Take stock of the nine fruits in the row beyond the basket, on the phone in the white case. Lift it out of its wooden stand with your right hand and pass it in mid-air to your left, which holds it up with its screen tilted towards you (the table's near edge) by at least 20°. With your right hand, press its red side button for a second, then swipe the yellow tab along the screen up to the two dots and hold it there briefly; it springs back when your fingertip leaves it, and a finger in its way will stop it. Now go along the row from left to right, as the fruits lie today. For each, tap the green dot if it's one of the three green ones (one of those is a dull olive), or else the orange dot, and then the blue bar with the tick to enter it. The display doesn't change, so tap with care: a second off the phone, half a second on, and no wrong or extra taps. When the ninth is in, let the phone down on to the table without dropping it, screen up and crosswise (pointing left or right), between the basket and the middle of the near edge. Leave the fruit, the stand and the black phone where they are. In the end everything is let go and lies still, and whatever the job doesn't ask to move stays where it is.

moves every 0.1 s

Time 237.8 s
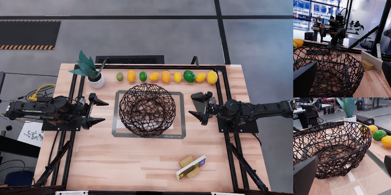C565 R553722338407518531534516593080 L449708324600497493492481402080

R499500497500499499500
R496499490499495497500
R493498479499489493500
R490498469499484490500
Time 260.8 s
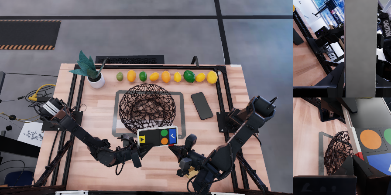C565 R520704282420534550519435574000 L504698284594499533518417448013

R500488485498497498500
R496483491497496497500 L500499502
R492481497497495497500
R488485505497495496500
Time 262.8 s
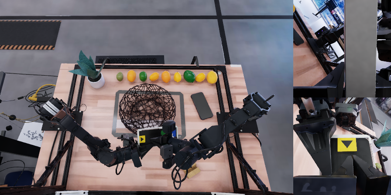C565 R499688287418548532500445584000 L504699284594499533518417448013

R489501498
R489501497500498499500
R487501497
R486501498499498499500
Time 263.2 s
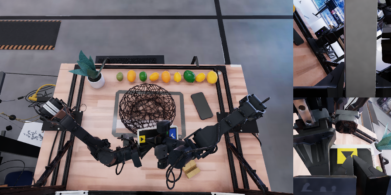C565 R495688286418549530498445584000 L504699284594499533518417448013

R489501498
R490504499
R489505500
R493508501
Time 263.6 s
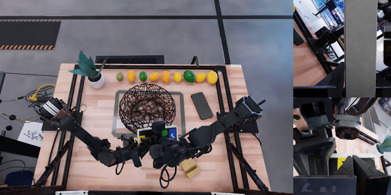C565 R490689287418549530498446584000 L504699284594499533518417448013

R496509503
R499509502
R501505500
R506504499
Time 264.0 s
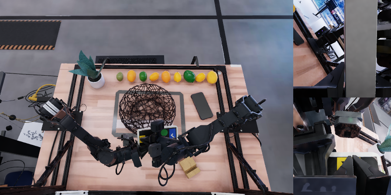C565 R490691288418549529498446584000 L504699284594499533518417448013

R510504500
R513505500
R513505501
R509504500
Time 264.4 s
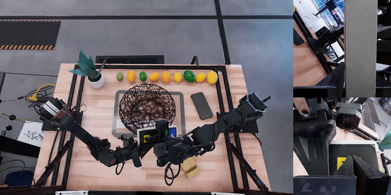C565 R494691288418549529497446584000 L504699284594499533518417448013

R508504500
R509504500
R510504501
R506504500
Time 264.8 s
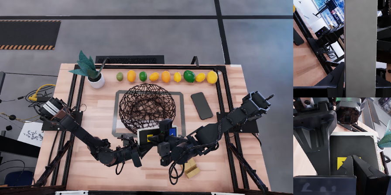C565 R498692289418549529497446584000 L504699284594499533518417448013

R505504499
R506503500
R507504500
R507503500
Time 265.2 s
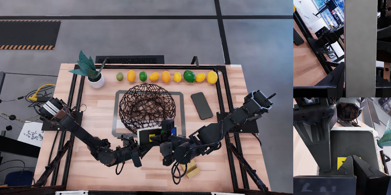C565 R500692289418549529497446584000 L504699284594499533518417448013

R505503500
R504504499
R504503500
R505503500
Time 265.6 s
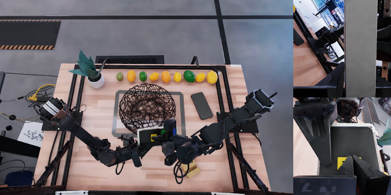C565 R502692289418549529497446584000 L504699284594499533518417448013

R505503499
R505503499
R504502499
R505503500
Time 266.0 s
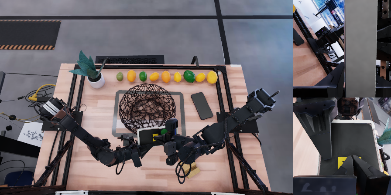C565 R503693289418549529497446584000 L504699284594499533518417448013

R505503499
R505503500
R505503499
R504503500
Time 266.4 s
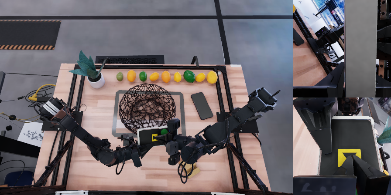C565 R506693290418549529497446584000 L504699284594499533518417448013

R503503500
R501502499
R500502499
R500502499
R501502499
R501502499
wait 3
